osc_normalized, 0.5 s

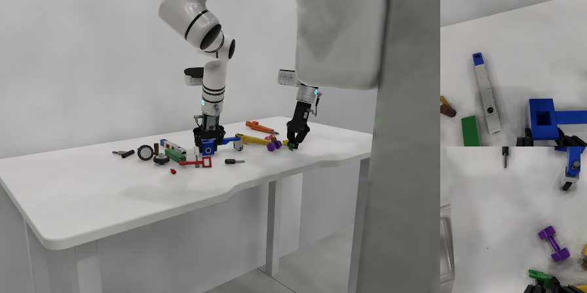R 280 -183 13, 7 24 -97, 96 -27 0, 14. L 393 66 26, 40 -24 -88, -45 -89 4, 36. Camera -465 763 318, 73 -63 -26, -65 -76 0

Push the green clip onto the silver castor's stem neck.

[-0.003, -0.008, 0.095, 0.000, -0.003, 0.007, 1.00, 0.000, 0.000, 0.000, 0.000, 0.000, 0.000, 1.00]
